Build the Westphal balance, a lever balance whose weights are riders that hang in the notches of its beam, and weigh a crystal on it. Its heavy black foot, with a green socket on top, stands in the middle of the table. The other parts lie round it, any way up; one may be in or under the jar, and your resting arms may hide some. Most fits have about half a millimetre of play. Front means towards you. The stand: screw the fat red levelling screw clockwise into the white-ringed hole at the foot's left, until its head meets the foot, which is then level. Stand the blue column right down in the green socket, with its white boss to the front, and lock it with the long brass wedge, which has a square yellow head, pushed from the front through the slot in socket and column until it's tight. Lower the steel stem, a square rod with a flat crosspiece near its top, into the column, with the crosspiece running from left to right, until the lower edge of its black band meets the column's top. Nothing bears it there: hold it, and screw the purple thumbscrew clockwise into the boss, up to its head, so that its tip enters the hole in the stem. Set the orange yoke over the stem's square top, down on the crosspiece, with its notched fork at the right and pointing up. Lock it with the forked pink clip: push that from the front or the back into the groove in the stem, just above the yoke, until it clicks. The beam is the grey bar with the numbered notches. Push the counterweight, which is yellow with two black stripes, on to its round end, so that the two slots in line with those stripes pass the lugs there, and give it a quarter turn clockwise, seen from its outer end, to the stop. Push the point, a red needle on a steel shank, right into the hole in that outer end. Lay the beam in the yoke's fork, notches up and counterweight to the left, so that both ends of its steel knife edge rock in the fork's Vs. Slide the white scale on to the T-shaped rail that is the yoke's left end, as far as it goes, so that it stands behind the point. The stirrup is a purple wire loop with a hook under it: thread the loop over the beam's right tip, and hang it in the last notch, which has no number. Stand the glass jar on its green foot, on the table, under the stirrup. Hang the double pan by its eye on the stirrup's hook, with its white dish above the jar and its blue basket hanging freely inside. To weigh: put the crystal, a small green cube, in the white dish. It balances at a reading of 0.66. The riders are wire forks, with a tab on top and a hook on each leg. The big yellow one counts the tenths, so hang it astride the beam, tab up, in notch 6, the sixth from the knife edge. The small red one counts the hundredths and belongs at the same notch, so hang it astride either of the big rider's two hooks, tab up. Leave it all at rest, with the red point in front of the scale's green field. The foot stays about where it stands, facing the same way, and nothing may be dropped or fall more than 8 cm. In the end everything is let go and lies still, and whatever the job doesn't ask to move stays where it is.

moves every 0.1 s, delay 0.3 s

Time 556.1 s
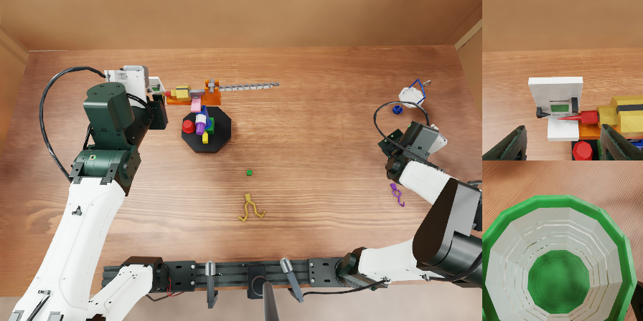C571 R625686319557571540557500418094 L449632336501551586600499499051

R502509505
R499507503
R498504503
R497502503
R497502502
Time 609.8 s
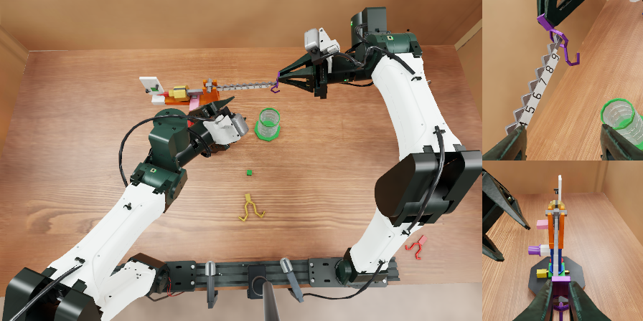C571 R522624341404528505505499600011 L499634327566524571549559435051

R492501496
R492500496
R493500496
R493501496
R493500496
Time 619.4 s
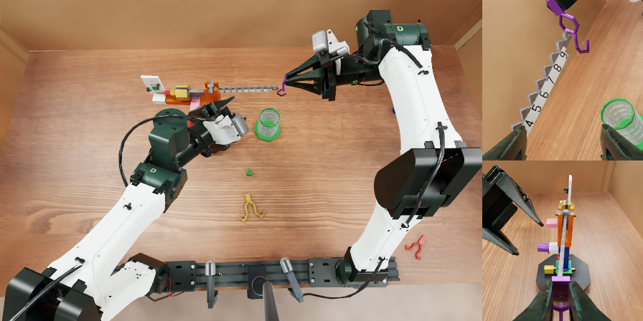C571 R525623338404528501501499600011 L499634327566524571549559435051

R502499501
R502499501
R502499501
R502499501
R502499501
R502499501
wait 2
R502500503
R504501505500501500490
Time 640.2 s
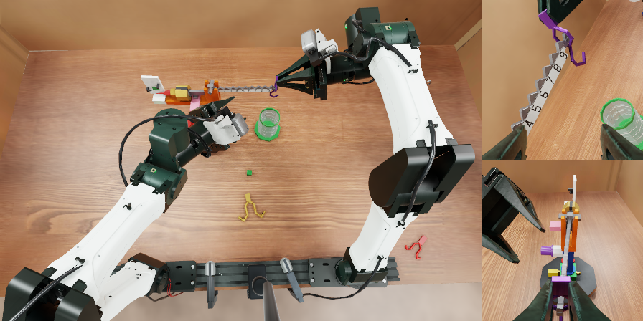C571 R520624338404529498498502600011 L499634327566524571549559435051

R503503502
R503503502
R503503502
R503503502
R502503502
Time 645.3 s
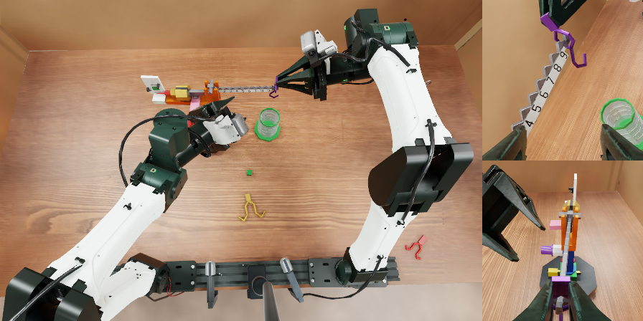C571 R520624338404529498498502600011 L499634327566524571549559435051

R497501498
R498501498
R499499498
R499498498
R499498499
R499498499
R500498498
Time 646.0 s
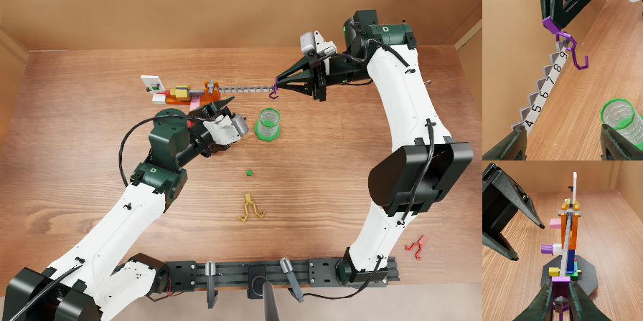C571 R520625338404529497498503600011 L499634327566524571549559435051

R500497498
R499497498
R499497498
R499497498
R500497498
R500497498
R499497498
R499497498
R499497498
R499497498
R500497498
R500497498
R499496498
R499496498
R500496498
R500497498
R499496498
R499496498
R499497498
R499496498
R500496498
R500497498
R499496498
R499497498
R500496498
R499496498
R499496498
R500496498
R500496498
R499496498
R499496498
R499496498
R500496498
R500496498
R500496498
R499496498
R499496498
R500497498
R500497498
R499497498
R499496498
R500496498
R499499498
R499501499
R499502499
R499502498
R499501498
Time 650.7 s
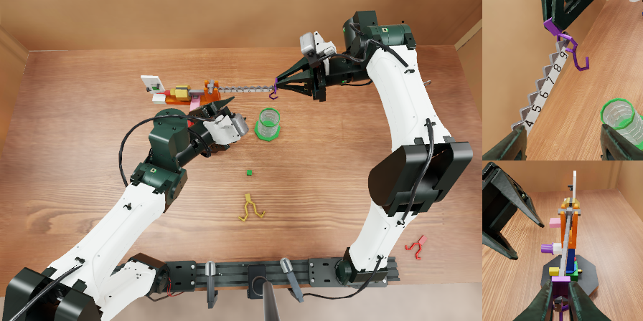C571 R520626338404529497498504600011 L499634327566524571549559435051

R499499497
R499497498
R499497498
R499497498
R499497498
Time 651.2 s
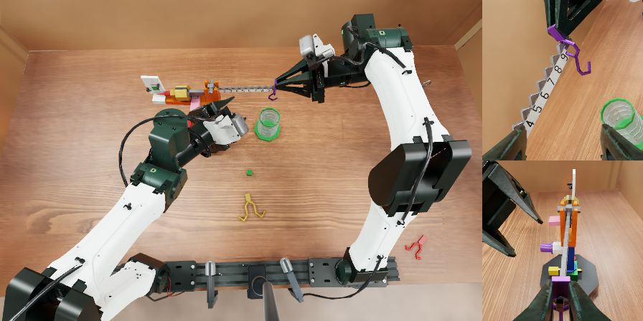C571 R520628338404528497498504600011 L499634327566524571549559435051

R499497498
R499497498
R499497498
R499498498
R499498498
R499498497
R500498497
R500498497
R499499497
R499499498
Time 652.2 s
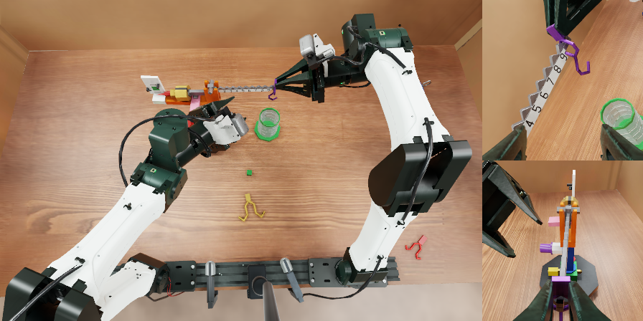C571 R520627339404528498498503600011 L499634327566524571549559435051

R499499497
R499498498
R499498497
R500498498
R500498498
R499498498
R499498498
R500498498
R500498498
R499498498
R499498498
R499499498
R500498498
R500498498
R499498498
R499498498
R499498498
R499498498
R499499498
R499498498
R499499498
R499498498
R500498498
R500499498
R499498498
R499498498
R500499498
R500499498
R499498498
R499498498
R499498498
R499498498
R500499498
R500499498
R500499499
R500499500
R500500501
R500500502502500499490
R500500504
R500501504502501499490
R500501504
R500502502
hold
R501502499
R501502499
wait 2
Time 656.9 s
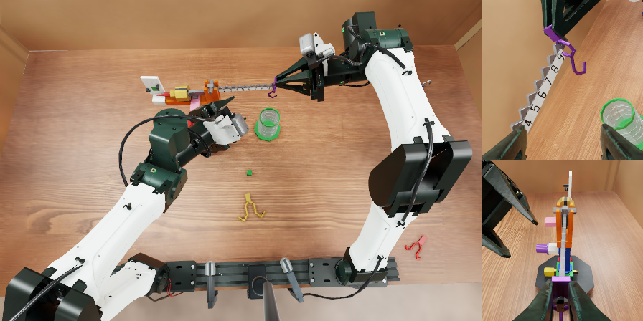C571 R520627340404527499499501600011 L499634327566524571549559435051

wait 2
R501501501
R501501502
R501500504
R501500505501501499490
R501500505
R501500504
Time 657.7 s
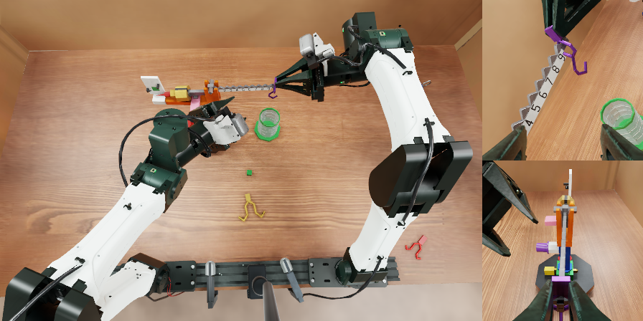C571 R520628340404528499499501600011 L499634327566524571549559435051

R501499504
R501499504
R500499504
R501499504
R501499504
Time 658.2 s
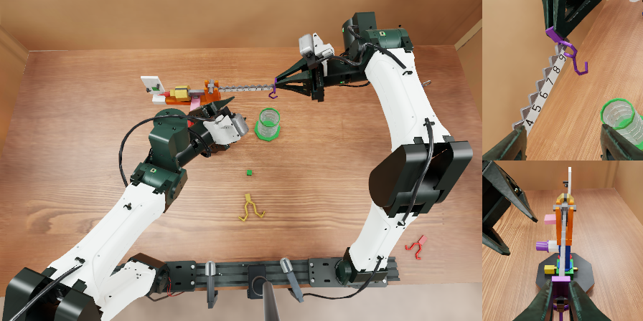C571 R520628340404529499500502600011 L499634327566524571549559435051

R500499503
R500499504
R500499503
R501499503
R501499503
R501499503
R500499503
R500499503
R500499503
R500499503
R501499503
R501499503
R500499503
R500499503
R501499503
R500499503
R500499503
R500499503
R500498503
R501497503501501501490
R500497503
R501497501500500502490
R501497499
R501497499
R500497500
R500497500
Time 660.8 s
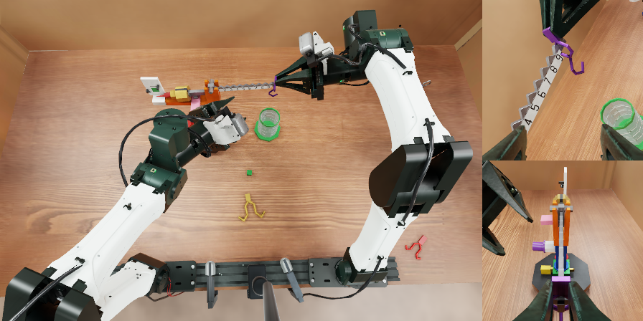C571 R520628341404529500500501600011 L499634327566524571549559435051

R500497500
R500497500
R500497500
R501497500
R501497500
R500497500
R500497500
R500497500
R500497500
R500497500
R500497500
R501497500
R500497500
R500497500
R500497500
R500497500
R500497500
R500497500
R500497500
R500497500
R500497500
R500497500500500502530
R500497500500500502530
R500497500499500502521
R500497500
R500497500
R500497500
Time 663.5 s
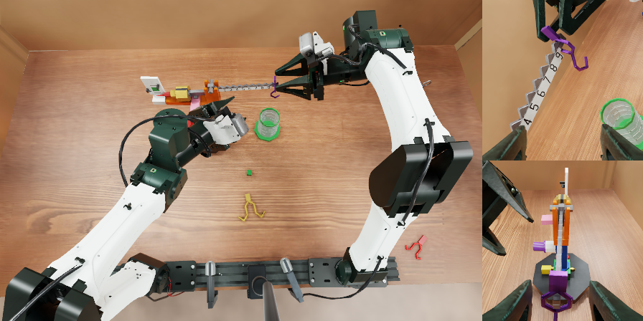C571 R520628341404529500500501600039 L499634327566524571549559435051

R500497500
R500497500
R500497500
R500498500
R502497500
R504497500
R503497500
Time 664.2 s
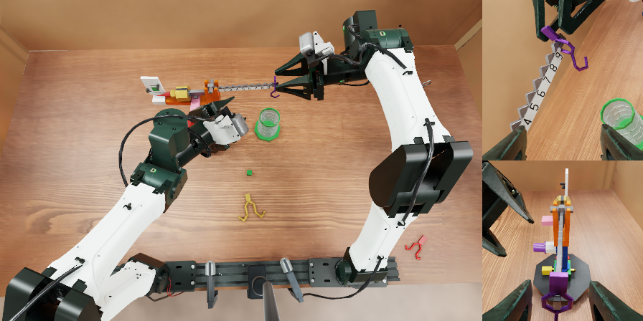C571 R520627341404528500500501600039 L499634327566524571549559435051

R502497503503499501500
R502498503503500501500
R502499504503500501500
R502501503
R502501503
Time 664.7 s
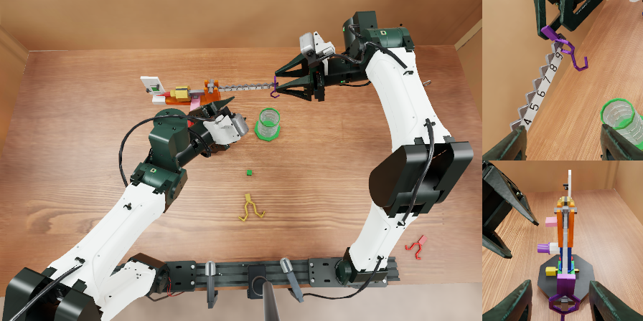C571 R520627339404528499500503600039 L499634327566524571548559435051

R503501503
R502501503
R502500503
R502501503
R502501503
R502500503
R503501503
R502501503
R502500503
R502500503
R503501503
R502500503
R502500503
R503500503
R502500503
R502500504
R502500503
R502500503
R503501503
R503501503
R502500503
R502500503
R502501503
R502501503
R502501503
R503500503
R502501503
R502501503
R502501503
R502501503
R502500503
R502501503
R502501503
R502501503
R502501503
R502501503
R502501503
R502501503
R501501503
R500501502
R507500502
R513498502500501500500
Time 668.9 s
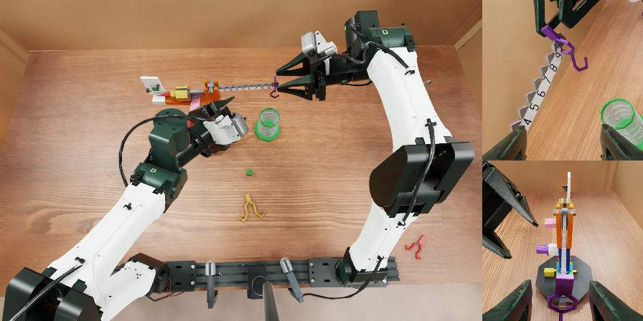C571 R521626340404528499500501600039 L499634327566524571548559435051

R516498504
R511500504503501500500
R507501503503501500500
R506501501
R508500500
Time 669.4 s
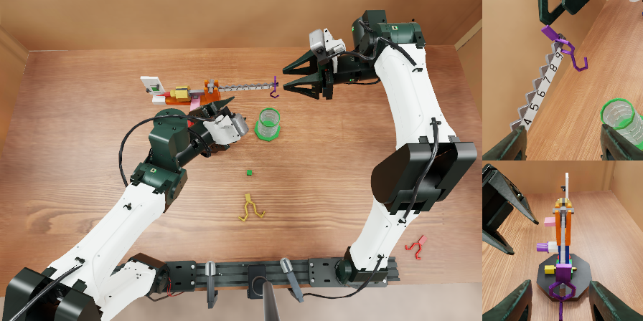C571 R525625340404528501501502600039 L499634327566524571548559435051

R509499501
R509499502502501500500
R508501503
R505502502
R502502501
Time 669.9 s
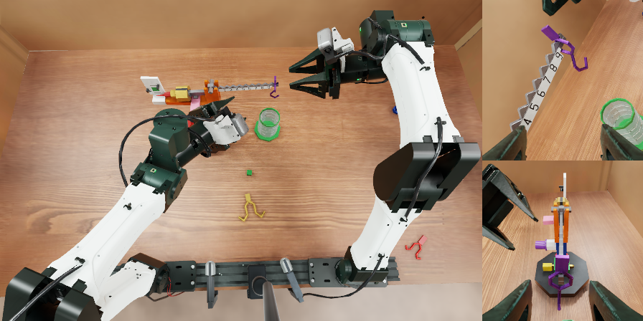C571 R528624340404527502502501600039 L499634327566524571548559435051

R500503501
R500503501
R500503501
R500503501
R500503501
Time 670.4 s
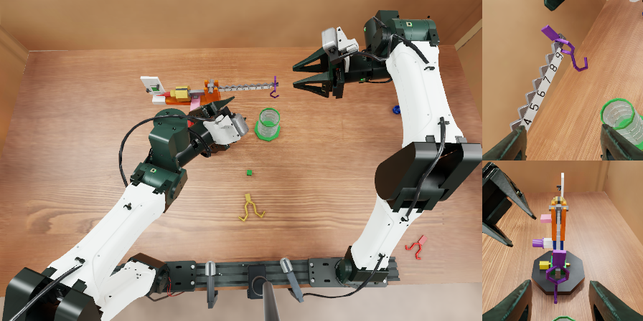C571 R530624340404527503503498600039 L499634327566524571548559435051

R500503501
R500502501
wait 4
R502517500499502498540
R505534500499504495540
R508556495495508492535
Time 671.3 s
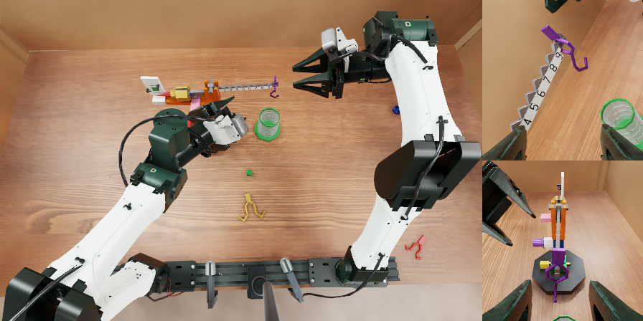C571 R530624341404527503503499600039 L499634327566524571548559435051

R511562490494510488516
R512563487492512487508
R513565489492513486500
R514570490491514485500
R515572491491514485500
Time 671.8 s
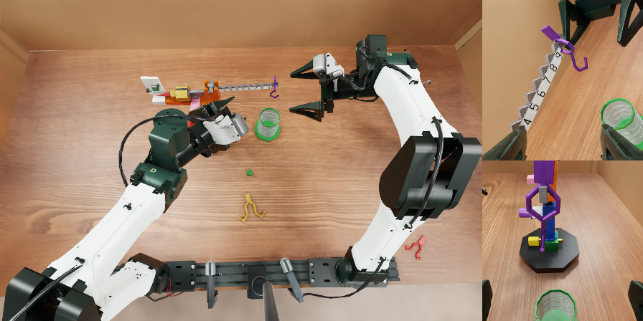C571 R531645342406533509509496600094 L499634327566524571548559435051

R502558495492512488500
R489544499493509491500
R488527498493506494500
R489520493492503496500
R494515492493503497500
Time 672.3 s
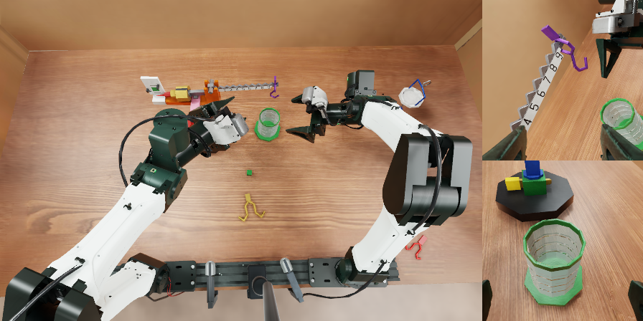C571 R535671342414546522522495597094 L499634327566524571548559435051

R496512494495502498500
R496511493496501498500
R496510493496501498500
R496510493497501498500
R496510493497501498500
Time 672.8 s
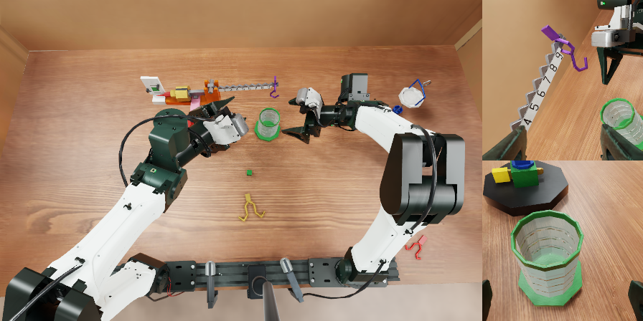C571 R533674342416549523525498597094 L499634327566524571548559435051

R496510493497500498500
R496509493497500498500
R496509493497500498500
R496509493497500498500
R496509493497500498500
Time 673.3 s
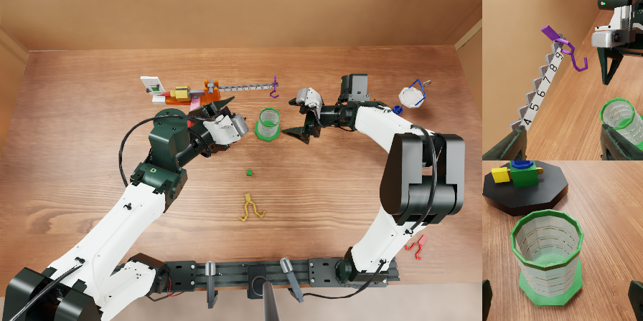C571 R533674342416549523526498597094 L499634327566524571548559435051

R496509494497500498500
R496509494497500498500
R496509494497500498500
R496508494497500498500
R496508494497500498500
R496508493497500499500
R496508494497500499500
R496508493497500499500
R496507494
R496507494497500499500
R496507494
R496507494
R496507494
R496507494
R496507494
R497505496
R498503498
hold
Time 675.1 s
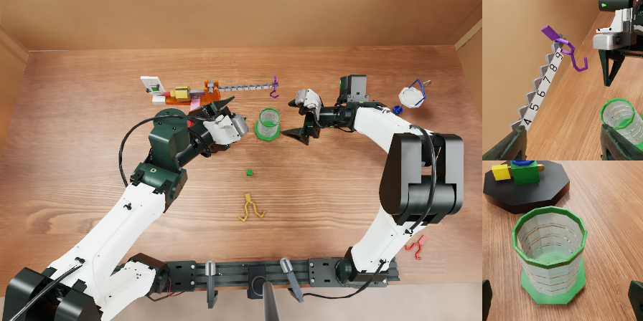C571 R533675341416550522526500597094 L499634327566524571548559435051

hold
hold
hold
hold
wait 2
R492506500
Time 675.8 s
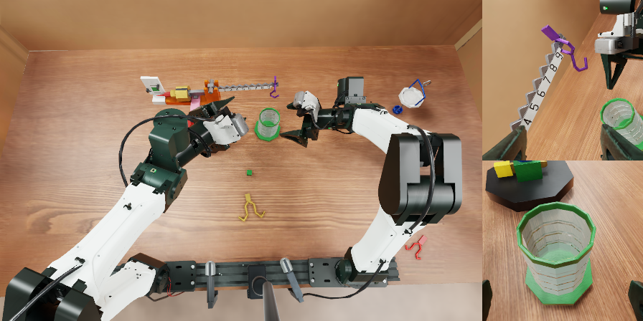C571 R532677340417551522526501597094 L499634327566524571548559435051

R485512500500501499500
R486512498
R487514499496502499500
R489513502497502500500
R491510502497502500500
R492510501497501500500
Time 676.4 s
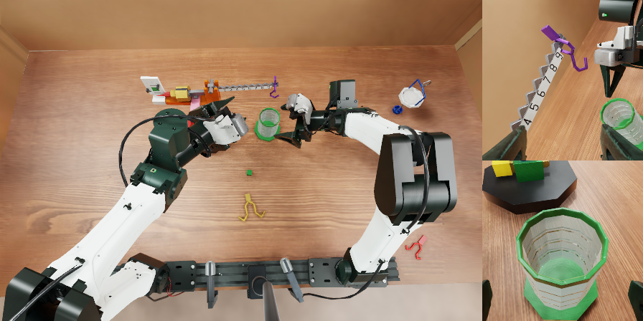C571 R528679341417551522525498597094 L499634327566524571548559435051

R493508502
R493507503
R495506501
R495505502
R495505502
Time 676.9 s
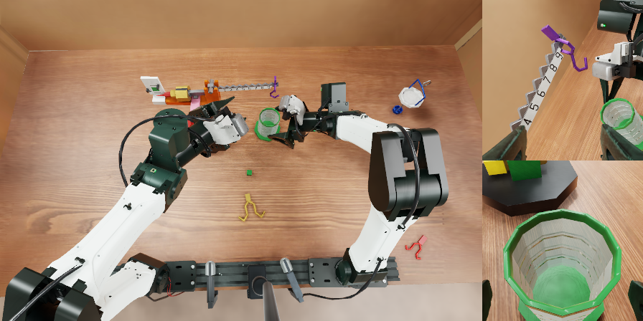C571 R524682342417551523526499597094 L499634327566524571548559435051

R494506503
R494506502
R496505502
R499502502
R500501502
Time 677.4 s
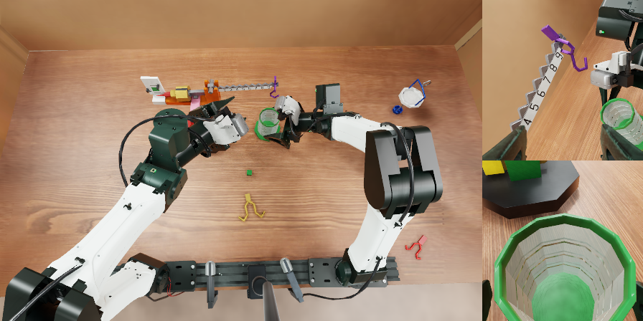C571 R521684342417551522526500597094 L499634327566524571548559435051

R501501502
R501501502
R500501502
R500501502
R500501502
R501501502
hold
R500500502
R500499502
R500499502
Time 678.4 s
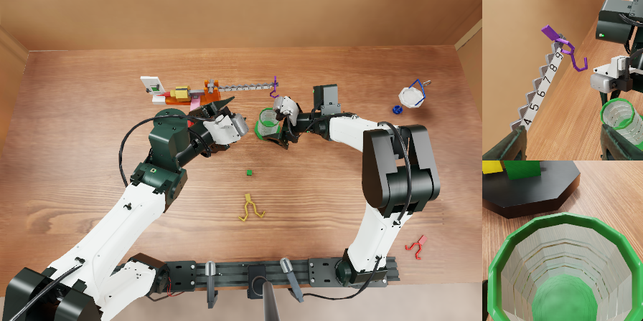C571 R520685342417551522526501596094 L499634327566524571548559435051

R500499502
R500499502
R500499502
hold
R500499502
R500499502
R500498502
R500498502
R500498502
R500498502
R500498502
R500498502
R500498502
R500498502
R500498502
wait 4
R500500500500500500460
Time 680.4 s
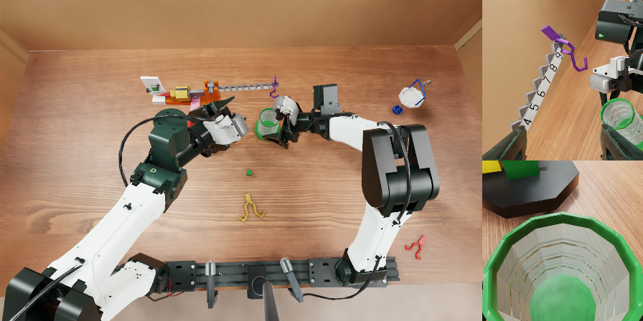C571 R520685342417551522527501596094 L499634327566524571548559435051

R500500500500500500460
R500500500500500500474
R500500500500500500486
R500500499500500500486
R500500500500500500486
hold
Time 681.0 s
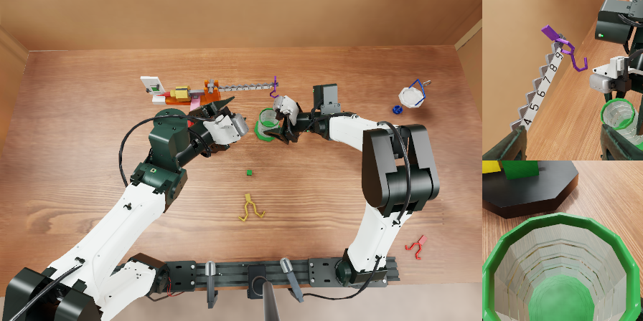C571 R520685343417551523527500596063 L499634327566524571548559435051

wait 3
R500496498
R500491497
R500492494
R500493492
R500493492
R500494492
R500494492
R500494492
R500494492
R500494492
R500494494
R499494497
R499494498
R499494499
R499494499
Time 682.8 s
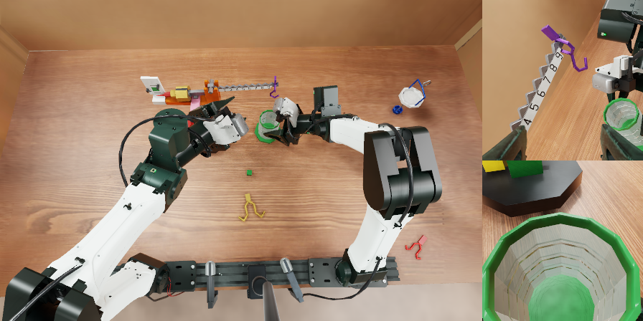C571 R521685341418552523527501596063 L499634327566524571548559435051

R499494499
R499494499
R499494499
R499494499
R499494499
R499494500
R499495500
R499496500
R499497500
R499497500
R499497500
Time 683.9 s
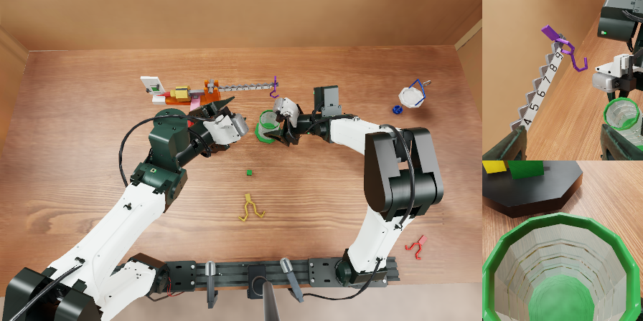C571 R521684340418552523527500596063 L499634327566524571548559435051

R499497500
R499497500
R499497500
R499498500
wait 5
R500500500
R500502500
R500504500
R500506500
R500508500
R500509500
R500511499
R501513499
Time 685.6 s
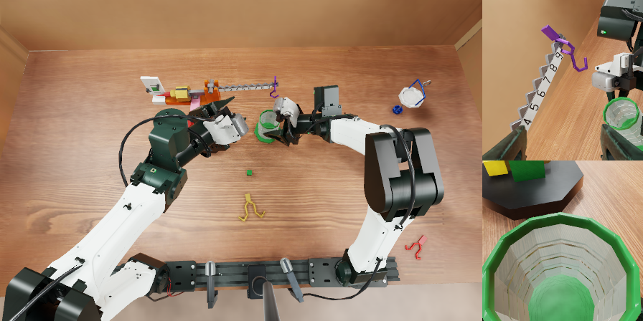C571 R520684340417552523527500596063 L499634327566524571548559435051

R501514498
R501514498
R501514498
R501514498
R501514498
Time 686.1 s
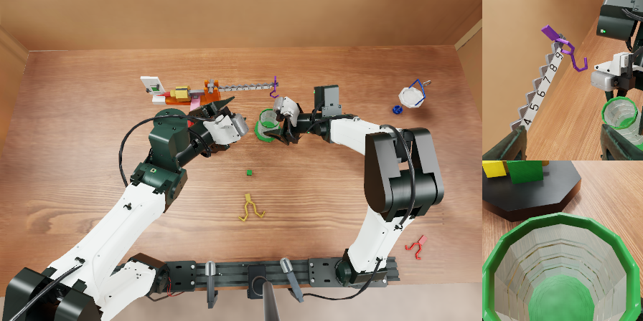C571 R520683341417551524527499596063 L499634327566524571548559435051

R501514498
R501514498
R501514497497500499490
R501512497497500499490
R501508498
R501506499
R501506499
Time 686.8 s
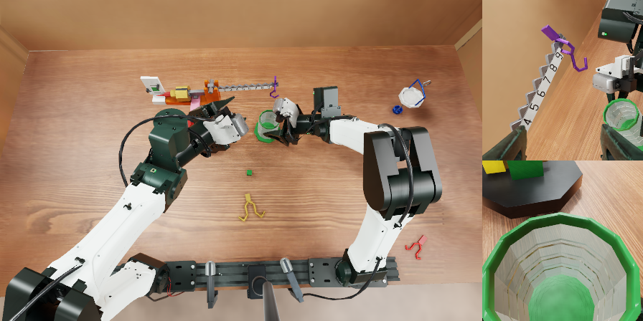C571 R520685341417551523527499596063 L499634327566524571548559435051

R501506499
R501506499
R501506499
R501506499
R501506499
R500500500500500500490
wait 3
R500500500500500500532
R500500500500500500532
R500500500500500500521
hold
hold
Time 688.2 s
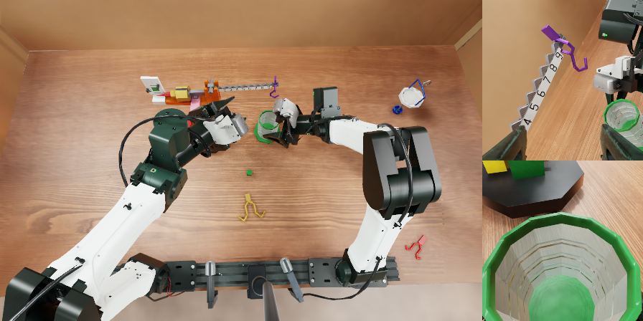C571 R520685341417551523526500596083 L499634327566524571548559435051

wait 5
R501499500
R503498499
R504498499
R504498499
R503498499
R503498499
R503498499
R503498499
R503498499
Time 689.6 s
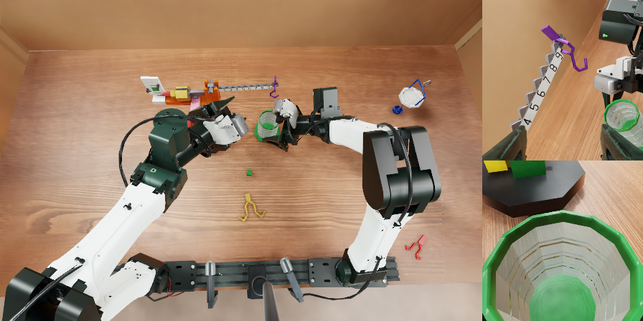C571 R520685340417551522526500597094 L499634327566524571548559435051

R503498499
R503497499
R502496500
R501496501
R501495501
R501495501
R501495501
R501495501
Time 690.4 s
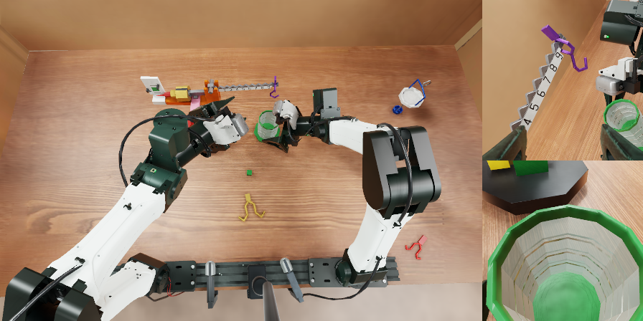C571 R520686339417551521526501597094 L499634327566524571548559435051

R501495501
R501495501
R501495501
R501495501
R501495502
R501496502
R501496502
R501496502
R501496502
R501496502
R501496502
R501497502
hold
R508495499
R515491497
R518488497
R516488497
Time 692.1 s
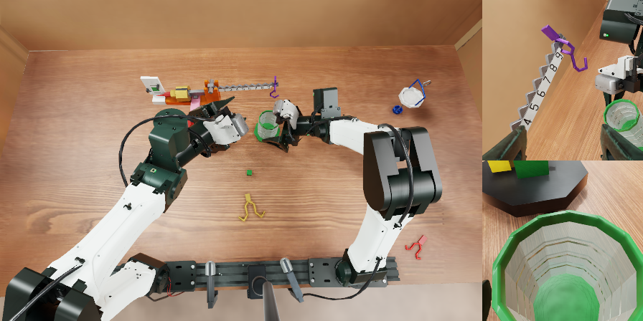C571 R520685339417551521525501597094 L499634327566524571548559435051

R512491497
R507496497
R506497498
R506497498
R508496498
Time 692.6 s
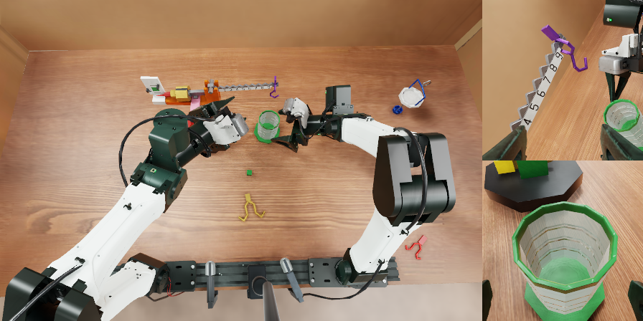C571 R527681338417551522526501596094 L499634327566524571548559435051

R508495499
R507494499
R505494500
R503495501
R501497502
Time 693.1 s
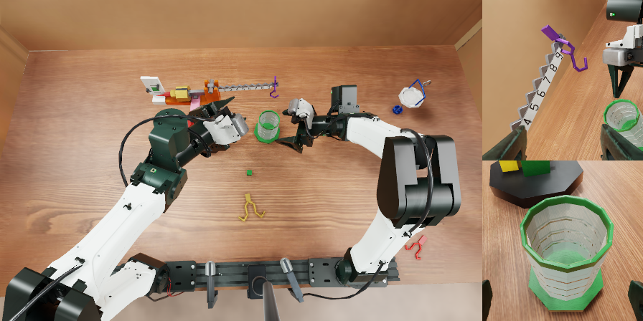C571 R530680337417551522526502597094 L499634327566524571548559435051

R501498502
R500498502
R500498502
R500498502
R500498502
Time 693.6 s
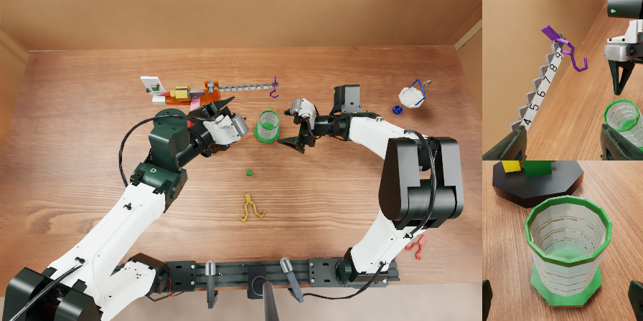C571 R531679337417551522526501597094 L499634327566524571548559435051

R500498502
R500498502
R500499502
R501499502
R500499502
R500499502
R500499502
R500499502
R500499502
R500499502
R500499502
R500499502
R500499502
R500499502
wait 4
R516499502501510501500 L483503498496496499500
R533497503503521501500 L466505496492491497500
R555498499500536503500 L445507492487485495500
R567502497496545504500 L433508490484481493500
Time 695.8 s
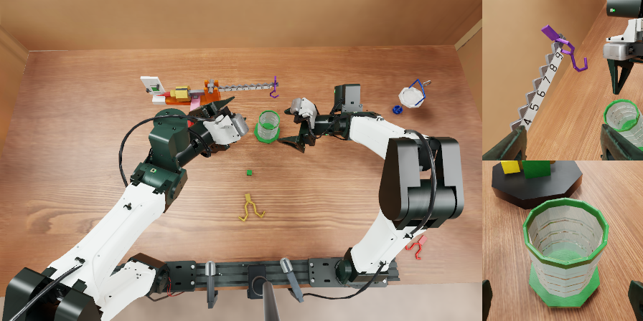C571 R531678338417550524526498597094 L499634327566525571548558435051

R574507497493551507500 L428509490482480492500
R577510498492554509500 L428511489482480491500
R579511498493556510500 L430511489482480491500
R581511499494558511500 L432508489483481491500
R584510500496559511500 L432503491484481491500
